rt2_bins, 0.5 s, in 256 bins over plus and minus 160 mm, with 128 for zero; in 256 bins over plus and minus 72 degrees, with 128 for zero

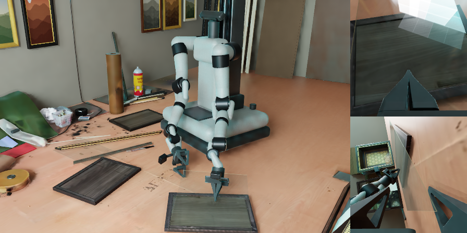R 376 282 56, 23 90 -37, -9 -36 -93, 89. L 394 535 34, 45 42 -79, 68 -74 -1, 0. Camera 1256 1504 883, -52 -78 -34, -83 56 0

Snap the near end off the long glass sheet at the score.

0 127 123 132 136 133 127 255 128 130 130 128 128 128 255
